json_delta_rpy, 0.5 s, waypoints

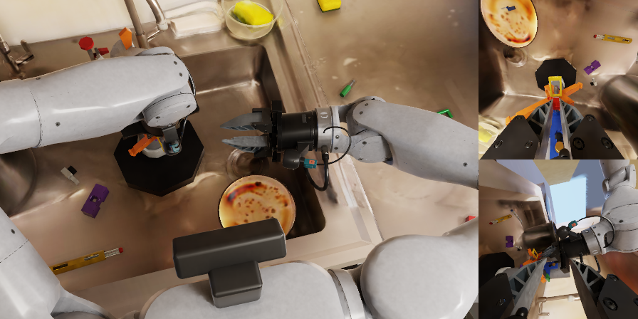R 346 -48 352, 21 98 -4, 18 1 98, 37. L 427 73 278, 29 9 -95, -22 98 3, 9. Camera -71 19 1115, 43 -9 -90, -21 -98 0

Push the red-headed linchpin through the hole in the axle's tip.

{"right": {"position": {"x": 0.3, "y": 0.1, "z": 0.2}, "rotation": {"roll": -0.1, "pitch": 0.1, "yaw": -0.1}, "grip": 0.44}, "left": {"position": {"x": 1.2, "y": 0.5, "z": -7.6}, "rotation": {"roll": -0.3, "pitch": 0.3, "yaw": 0.4}, "grip": 0.00}}
